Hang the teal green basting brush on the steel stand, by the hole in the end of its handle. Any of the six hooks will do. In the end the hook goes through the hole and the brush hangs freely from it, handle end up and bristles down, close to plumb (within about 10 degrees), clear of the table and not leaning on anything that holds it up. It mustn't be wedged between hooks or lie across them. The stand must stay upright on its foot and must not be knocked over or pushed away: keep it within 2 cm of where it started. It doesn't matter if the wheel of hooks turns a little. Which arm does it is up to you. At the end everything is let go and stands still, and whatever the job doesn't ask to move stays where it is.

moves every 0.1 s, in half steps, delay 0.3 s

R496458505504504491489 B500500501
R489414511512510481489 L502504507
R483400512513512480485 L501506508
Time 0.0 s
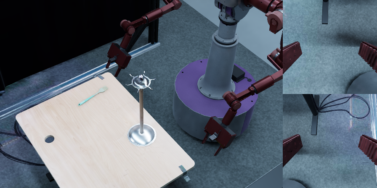C547 R451953716458584467440501580092e551877800 L593965575462588472440500580092e696873645 E500546

R484400511512510481487 L501504506
R484400511512510481484 L502502504
R482400511512512481487 L502502504
R483400509512510481486 L500502503
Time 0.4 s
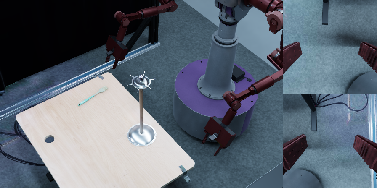C547 R450937719469592477446503584074e544877794 L593965574462588472440500580092e696873644 E500546

R484400511512510481489
R482400511512512481489
R483400509512512481491
R484400511512510481495
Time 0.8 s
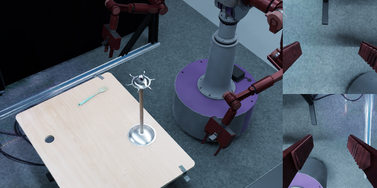C547 R447916720482598488453503588053e528874782 L593965574462588472440500580092e696873644 E500546

R484400511512510481500
R488442506506506489500
R492486501
hold
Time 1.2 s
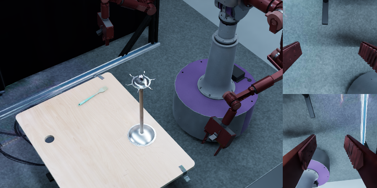C547 R445894723498600498461501592044e510866771 L593965574462588472440500580092e696873644 E500546

hold
hold
hold
hold
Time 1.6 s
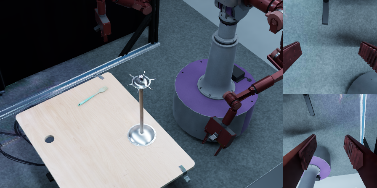C547 R444889723501600500463500593043e504863767 L593965574462588471440500580092e696873645 E500546

B505500505
B510500510
B515500515
B518500517
B520500518
B520500519
B520500519
B520500519
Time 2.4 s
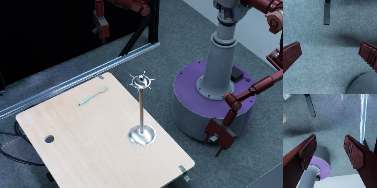C547 R441890717501600500461500592043e501863763 L594965572462588471438500579092e695873644 E500546

B520501519
B520501519
B520501519
B520501519
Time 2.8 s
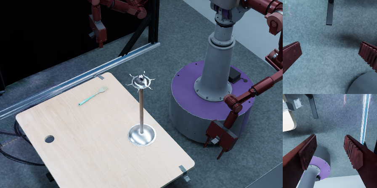C547 R437890707501600500458500591043e496863755 L595965567464588469436500577092e694873644 E500546

B519501519
B519501519
B519501519
B520501519
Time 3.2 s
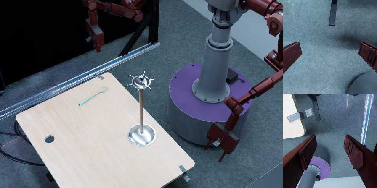C547 R434890697501600500454500589043e490863747 L597965563465588468433500574092e692873643 E500546

B520501519
B520501519
B520501519
B520501519
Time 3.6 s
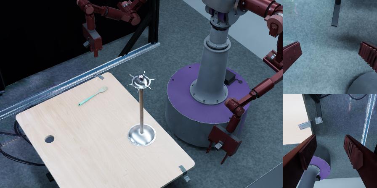C547 R431890687501600500451500587043e486863739 L599965559466588467430500572092e691873643 E500546

B520502519
B520502519
B520501519
B520501519
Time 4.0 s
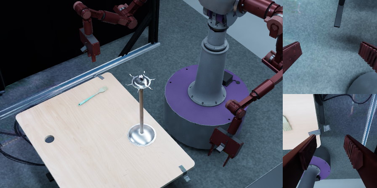C547 R428890677501600500448500585043e481863731 L601965555467588465428500569092e690873642 E500546

B520501519
B520501519
B520501519
B520501519
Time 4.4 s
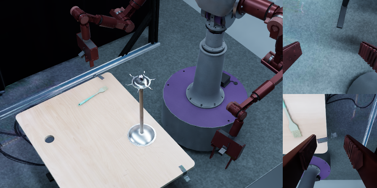C547 R426890666501600500445500583043e477863722 L603965551468588464425500566092e689873641 E500546

B520501519
B520501519
B520501518
B520501518
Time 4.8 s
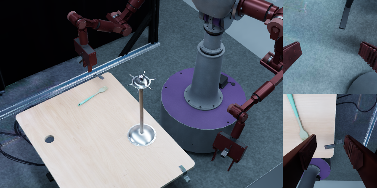C547 R424890656501600500442500581043e473863714 L605965547470588463423500563092e688873640 E500546

B520501519
B520501519
B520501519
B520501519
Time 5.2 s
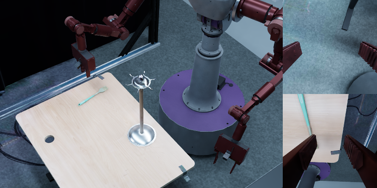C547 R423890645501600500439500579043e469863705 L608965543471588462420500561092e687873639 E500546

B520501519
B520501519
B520501519
B520501519
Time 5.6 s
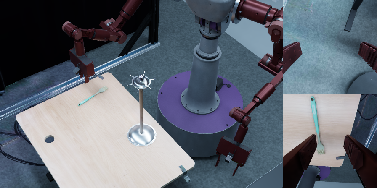C547 R422890635501600500436500577043e466863696 L610965540473588461418500558092e686873639 E500546

B520501519
B520501519
B515501514
B510501509
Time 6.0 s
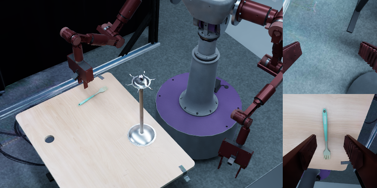C547 R421890624501600500433500574043e463863687 L613965536474588460416500555092e685873638 E500546

B505501505
hold
hold
hold
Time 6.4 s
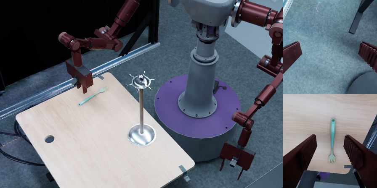C547 R421890616501600500431500573043e461863681 L615965533475588459415500552092e684873637 E500546

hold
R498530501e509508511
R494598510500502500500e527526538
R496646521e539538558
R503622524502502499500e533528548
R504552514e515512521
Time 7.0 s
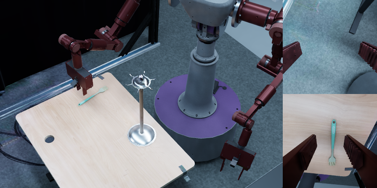C547 R420895616500600500431500573043e462864682 L615965533475588459415500552092e684873637 E500546

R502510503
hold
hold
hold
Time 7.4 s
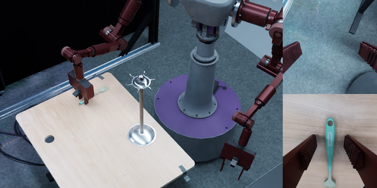C547 R420915619500600501432500573043e468869690 L615965533475588459415500552092e684873637 E500546

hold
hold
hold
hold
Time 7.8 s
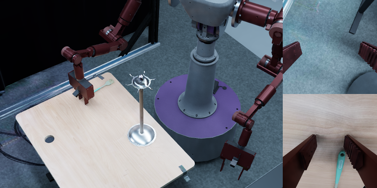C547 R420915619500600501432500573043e468869690 L615965533475588459415500552092e684873637 E500546

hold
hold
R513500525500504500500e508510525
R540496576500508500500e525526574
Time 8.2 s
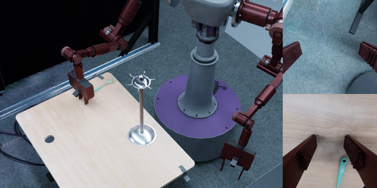C547 R420915619500600501432500573043e468870691 L615965533475588459415500552092e684873637 E500546

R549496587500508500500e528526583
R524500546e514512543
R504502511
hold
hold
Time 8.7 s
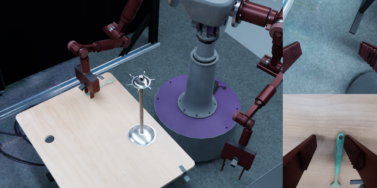C547 R427914631500600500435500576043e472873701 L616965533475588459414500552092e684873637 E500546

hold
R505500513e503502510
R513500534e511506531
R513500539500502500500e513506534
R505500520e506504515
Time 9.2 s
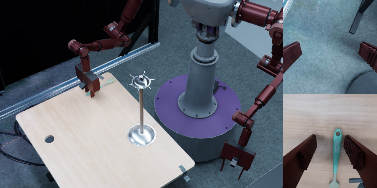C547 R428914632500600500436500576043e472873703 L615965533475588459415500552092e684873637 E500546

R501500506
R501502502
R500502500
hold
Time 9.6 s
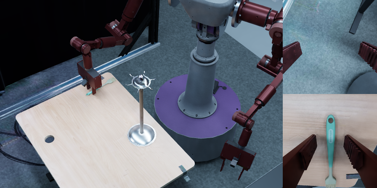C547 R429913637500600500436500577043e474874707 L616965533475588459415500552092e684873637 E500546

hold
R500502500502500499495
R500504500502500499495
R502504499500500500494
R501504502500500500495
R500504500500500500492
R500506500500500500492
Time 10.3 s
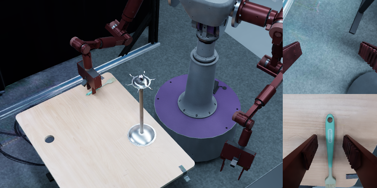C547 R429914637501600500436500577038e474874707 L616965533475588459415500552092e684873637 E500546

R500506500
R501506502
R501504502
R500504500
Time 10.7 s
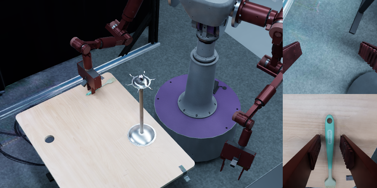C547 R429915637500600500436500577030e474874707 L616965533475588459415500552092e684873637 E500546

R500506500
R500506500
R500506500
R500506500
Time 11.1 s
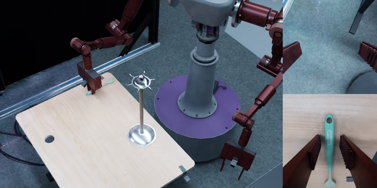C547 R429915638500600500436500577029e475874708 L616965533475588459415500552092e684873637 E500546

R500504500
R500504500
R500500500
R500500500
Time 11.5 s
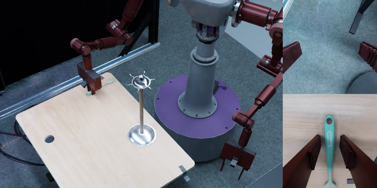C547 R429916637500600500437500577029e475875708 L616965533475588459415500552092e684873637 E500546

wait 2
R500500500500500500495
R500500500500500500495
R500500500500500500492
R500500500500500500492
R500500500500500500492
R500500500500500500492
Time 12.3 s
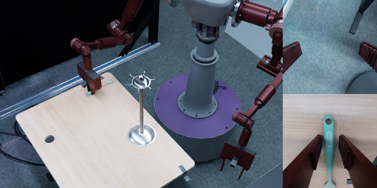C547 R429916638500600500437500577024e475875708 L616965533475588459415500552092e684873637 E500546

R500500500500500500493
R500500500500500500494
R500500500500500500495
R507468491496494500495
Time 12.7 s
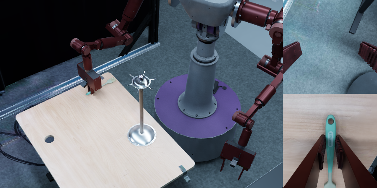C547 R429916638500600500437500577014e475875708 L616965533475588459415500552092e684873637 E500546

R514436485488488500506
R520434474484482500500
R524442470479476501500
R526446466478474502500
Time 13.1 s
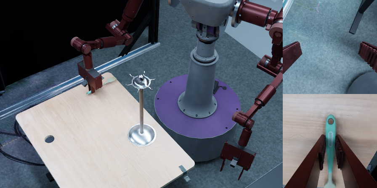C547 R431912636500600497434502575014e475874708 L616965533475588459415500552092e684873637 E500546

R527450468478474502500
R528450465477474500500
R528450465477474500500
R528448465478474502500
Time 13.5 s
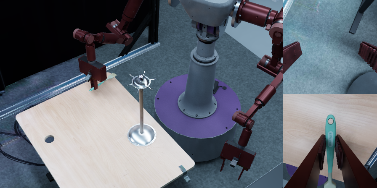C547 R436899629502598482421512560014e474874707 L616965533475588459415500552092e684873637 E500546

R529448467478474502500
R529450467477474500500
R528448465477474500500e487496498
R530448464477474500500e485496497
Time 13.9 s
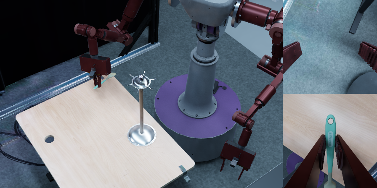C547 R442888622507594466411521540014e475874707 L616965533475588459415500552092e684873637 E500546

R529448467478474502500
R529448467478474502500
R528448465477474500500
R528448465477474500500
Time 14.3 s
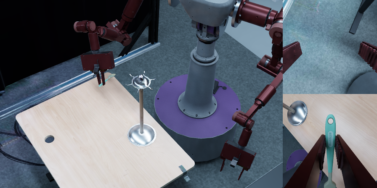C547 R449877614515586452405526517014e473874706 L616965533475588459415500552092e684873637 E500546

R528448465477474500500
R530448464477474500500
R531448466477474500500
R529448467477474500500
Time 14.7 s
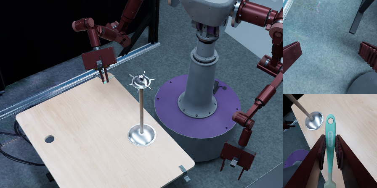C547 R455866607526577442404526492014e472873702 L616965533475588459415500552092e684873637 E500546

R528448465478474502500
R529446467478472502500
R529446467477472500500
R531446466477474500500
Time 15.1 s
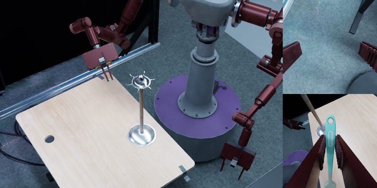C547 R461854599538566435408522469014e471871695 L616965533475588459415500552092e684873637 E500546

R531448466477474500500
R529448467477474500500
R529446467477474500500
R531446466477474500500
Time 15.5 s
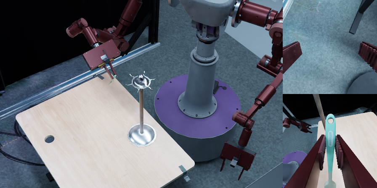C547 R468843592552555434417514447014e469869687 L615965533475588459415500552092e684873637 E500546

R529446467478474502500
R517470481488484500500
R504492495
hold
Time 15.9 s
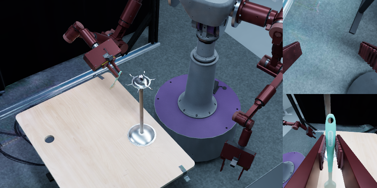C547 R474831585565543437429503429014e468865678 L615965533475588459415500552092e684873637 E500546

hold
hold
R509492492e505498493
R527476479e512492477
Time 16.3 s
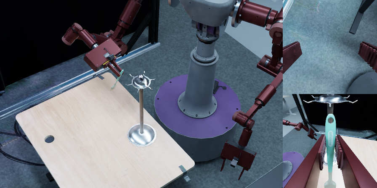C547 R476829583568541439433500426014e468863674 L616965533475588459414500552092e684873637 E500546

R529474478500502500500e514492473
R515486489e509496488
R503498498
hold
hold
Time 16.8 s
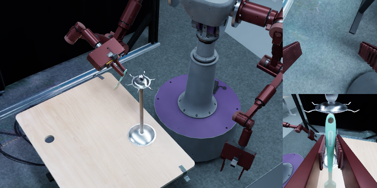C547 R480825580567541439432501426014e470862671 L616965533475588459414500552092e684873637 E500546

hold
R504504495e503502501
R509510488e507504500
R511512487e510504501
R506506494e505502501
hold
